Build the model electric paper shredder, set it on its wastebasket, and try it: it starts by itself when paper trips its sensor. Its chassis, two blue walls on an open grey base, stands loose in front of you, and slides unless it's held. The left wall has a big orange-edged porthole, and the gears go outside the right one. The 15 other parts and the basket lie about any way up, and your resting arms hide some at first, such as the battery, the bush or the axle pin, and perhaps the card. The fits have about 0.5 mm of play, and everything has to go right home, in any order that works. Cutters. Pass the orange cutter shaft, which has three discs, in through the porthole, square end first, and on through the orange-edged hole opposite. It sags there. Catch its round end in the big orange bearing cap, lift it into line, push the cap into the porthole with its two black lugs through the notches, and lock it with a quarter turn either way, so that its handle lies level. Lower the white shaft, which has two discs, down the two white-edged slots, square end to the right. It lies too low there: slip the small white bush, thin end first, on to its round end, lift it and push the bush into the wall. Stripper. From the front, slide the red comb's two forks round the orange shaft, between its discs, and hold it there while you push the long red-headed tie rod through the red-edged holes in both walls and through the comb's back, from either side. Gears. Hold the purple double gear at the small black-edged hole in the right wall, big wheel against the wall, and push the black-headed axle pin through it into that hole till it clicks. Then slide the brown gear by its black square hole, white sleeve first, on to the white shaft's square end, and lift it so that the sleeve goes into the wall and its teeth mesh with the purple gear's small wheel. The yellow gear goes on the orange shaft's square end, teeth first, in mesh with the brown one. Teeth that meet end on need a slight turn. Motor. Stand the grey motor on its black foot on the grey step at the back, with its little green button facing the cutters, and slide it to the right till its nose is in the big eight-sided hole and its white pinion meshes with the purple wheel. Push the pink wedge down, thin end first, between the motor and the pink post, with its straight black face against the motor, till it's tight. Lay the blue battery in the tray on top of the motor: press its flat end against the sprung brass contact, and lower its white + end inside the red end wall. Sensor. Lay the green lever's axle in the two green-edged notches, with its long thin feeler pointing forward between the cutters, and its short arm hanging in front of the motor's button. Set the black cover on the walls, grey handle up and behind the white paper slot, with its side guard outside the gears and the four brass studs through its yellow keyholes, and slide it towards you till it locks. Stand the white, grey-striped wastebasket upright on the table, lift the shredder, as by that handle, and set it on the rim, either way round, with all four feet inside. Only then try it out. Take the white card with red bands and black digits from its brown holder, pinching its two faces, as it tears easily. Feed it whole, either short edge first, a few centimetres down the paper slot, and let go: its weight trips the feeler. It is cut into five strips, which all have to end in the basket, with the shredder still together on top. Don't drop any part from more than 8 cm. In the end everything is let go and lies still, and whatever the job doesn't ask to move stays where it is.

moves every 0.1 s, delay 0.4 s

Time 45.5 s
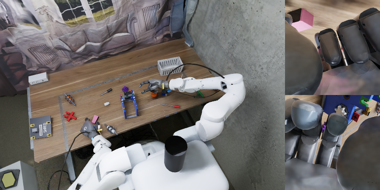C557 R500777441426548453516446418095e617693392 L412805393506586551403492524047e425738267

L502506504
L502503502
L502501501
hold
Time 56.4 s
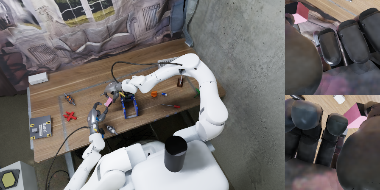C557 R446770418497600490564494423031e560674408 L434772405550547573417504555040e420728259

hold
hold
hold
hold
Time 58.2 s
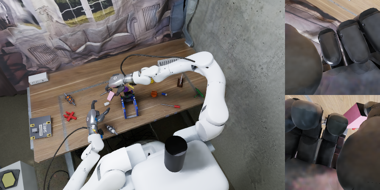C557 R450756424474597499586522453031e578672409 L433771404550547572417503555093e420727258

R508492513515490505490 L504496516488505493500
R507493512515491504490e507500499 L504486521488506492500
R508496512516492503490 L502484521488506493500
R506498510517493501490 L502486519487506493500
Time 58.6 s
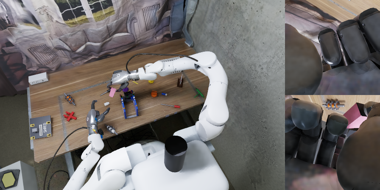C557 R453751429463592511589538476031e581672408 L434773404552549570417509555093e418727260

R505500509518494500490 L501485518488506493500
R505502509518495499490 L500485518488506493500
R506504509518497497490 L499486518488506493500
R506508508519498495490 L498488519487506493500
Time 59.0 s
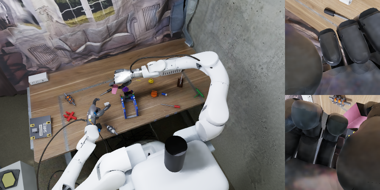C557 R456750433458587527590544497031e583671408 L436772410564554554425532558093e413723267

R505509506519499495490 L499489519487505493500
R504513505518500494490 L498487520488505492500
R505515504517501492490 L500486520488505492500
R504518503517502491490 L499488521487505492500
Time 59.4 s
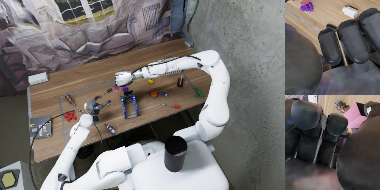C557 R458752437459578547591539514031e583669408 L437770415576555536435553555093e408721278

R503519503516502491490e488503502 L501487521487506492500
R503523502515503490490e485506502 L501487523487505491500
R503525501514504490490 L501487524487505491500
R500515497508502495490 L501489518493503495500
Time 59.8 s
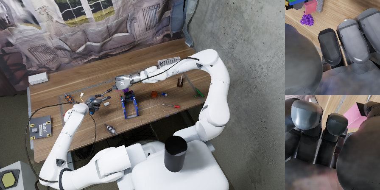C557 R459757440468567567595524521031e580667408 L438769419584550519447571547093e404718294

R501515497 L502489517495503497500
R501515501 L504494513494503496500
R502518501 L504495513493503496500
R502515500 L503495512494502497500
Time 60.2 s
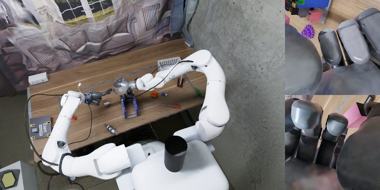C557 R460765440478557579597508521031e575669408 L438766426590543505458583537093e403714311

R501509500 L502496509497501498500
R500507499 L501497506
R499506500 L501499502
R500508500
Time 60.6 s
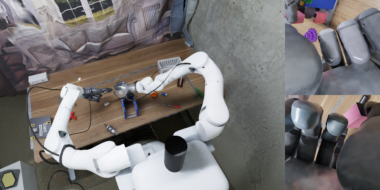C557 R461771441478556580597508521031e573672409 L439765429593538498464589530093e404711320

R501509500 Le498494501
R501509500 Le498494501
R500506499 L497501500
R500502500
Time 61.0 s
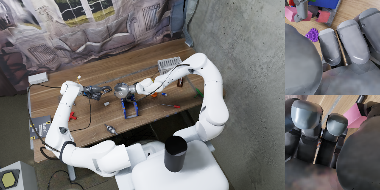C557 R460773441478556580597508521031e572674409 L439764431593537498465589530093e405710323

hold
hold
hold
hold
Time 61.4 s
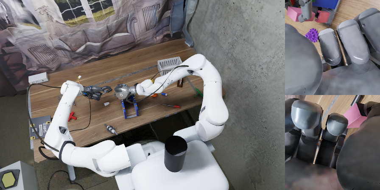C557 R461775440478557580598508521031e572676409 L439764431593538498465589530093e404709323

hold
hold
hold
R502503500500501499490
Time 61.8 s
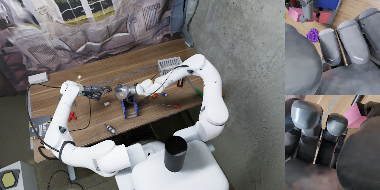C557 R460775440478557580597508521031e572676409 L440764431593537498465589530093e404709323

R503505500499502499490
R503507500498503499490
R502505499
hold
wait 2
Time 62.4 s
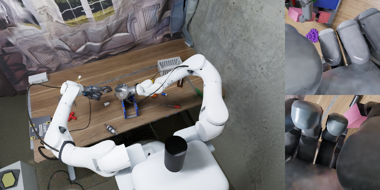C557 R462777441481558579598508518031e572676409 L440764431593537498465589530093e404709323

R499501499
R499503499
R500505500
R501505501
R500505500
R500506500
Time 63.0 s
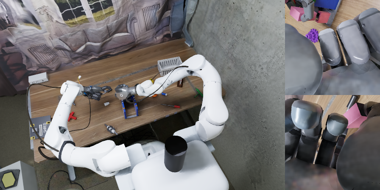C557 R462778440481558579598508518031e572677409 L440764431593537498465589530093e404709323

R500506500
R501506500
R501505500
R501505500
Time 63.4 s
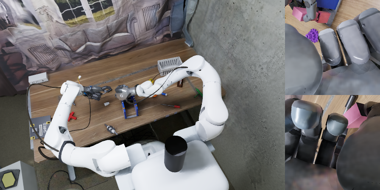C557 R462780441481558579598508517031e571678409 L440764431593537498465589530093e404709323

R500504500
R501503500
R500500500
hold
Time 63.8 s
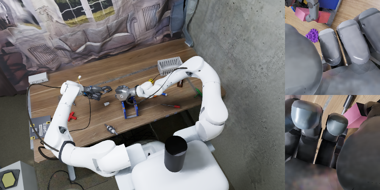C557 R462781441481558579598508517031e571679409 L440764431593537498465589530093e404709323

hold
hold
hold
R500502500
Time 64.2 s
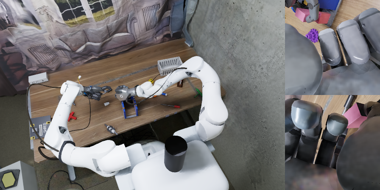C557 R461781441481558579598508517031e571679409 L440764431593537498465589530093e404709323

R500504500
R500504500
R501504500
R502504499
R500500500
hold
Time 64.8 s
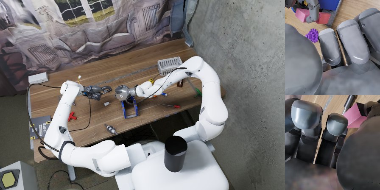C557 R461781441481558579598508518031e570679409 L440764431593537498465589530093e404709323

hold
hold
hold
R500502500
R500503500500499500490
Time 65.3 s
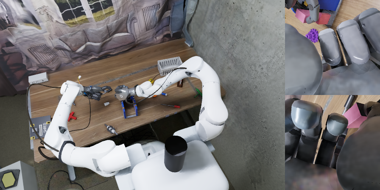C557 R461781441481558579598508518031e570679409 L440764431593537498465589530093e404709323

R501503500
R502504499
R502504499
R502504499
R502504499
R502504499
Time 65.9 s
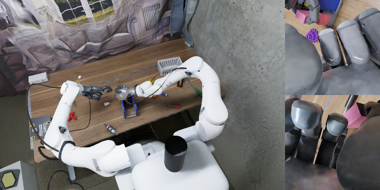C557 R461781441480558579598508518031e570679409 L440764431593537498465589530093e404709323

R502504499
R502504499
R502504499
R502504499
R502502499500497500490
R502501500500494500490
R502502499500495499490
R502502498500497499490
R500503498
R499504499500501500490
R500504501500504500490
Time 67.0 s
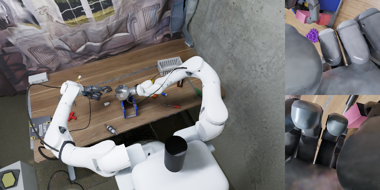C557 R461781442476558578597508524031e571679409 L440764431593537498465589530093e404709323

R501504501500507500490
R503504500500508500490
R505504499499507500490
R504504497499506499490
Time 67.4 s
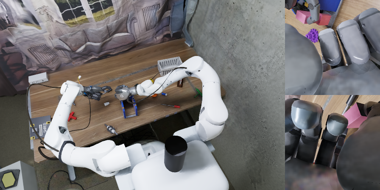C557 R460781442477557579597508523031e570679409 L440764431593537498465589530093e404709323

R503504496499504499490
R501504496
R500504498499498500490
R501504498500495499490
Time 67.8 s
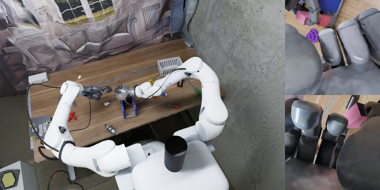C557 R460781442484557581599509513031e569680409 L440764431593537498465589530093e404709323

R503504498500493499490
R504504498500496499490
R504504499
R503504499
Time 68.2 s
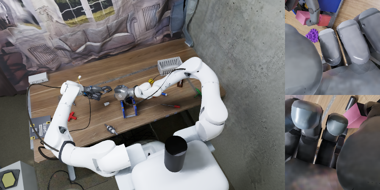C557 R460781442483557580598509515031e569680409 L440764431593537498465589530093e404709323

R503504499
R503504499
R503504499
R503503499
